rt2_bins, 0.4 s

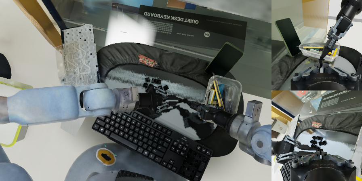R 362 -122 95, 29 73 -62, 36 -68 -64, 4. L 361 -95 86, 27 -84 -47, -95 -31 0, 9. Camera 179 16 1095, 18 4 -98, 24 -97 0

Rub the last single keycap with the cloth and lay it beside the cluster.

0 128 128 128 128 128 128 255 130 124 124 128 128 128 255
